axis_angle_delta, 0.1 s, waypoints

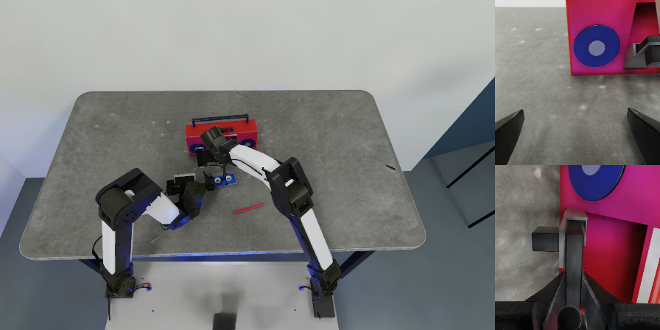R 475 21 72, 63 7 -77, 76 11 64, 12. L 377 131 51, 93 12 -35, 12 -99 -1, 87. Camera -199 -42 981, 56 -3 -83, -1 -100 3

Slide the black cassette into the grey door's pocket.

right position: 0.3 0.2 -0.1; rotation: 0.74 -0.51 -0.44 0.6; gripper: 0.0
left position: 0.1 0.0 0.1; rotation: -0.57 0.06 0.82 0.1; gripper: 8.8
